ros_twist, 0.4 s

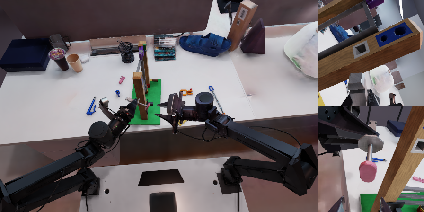R 225 -9 227, 30 94 -18, 94 -27 20, 34. L 253 86 254, 84 -55 2, -23 -31 92, 12. Camera -145 8 863, 52 -3 -85, -8 -100 -2

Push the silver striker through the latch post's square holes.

right_twist: {linear: {x: -0.002, y: 0.002, z: 0.006}, angular: {x: 0.00, y: 0.07, z: -0.05}}
right_gripper: {position: 0.035}
left_twist: {linear: {x: -0.001, y: -0.001, z: 0.001}, angular: {x: 0.01, y: 0.01, z: 0.00}}
left_gripper: {position: 0.000}
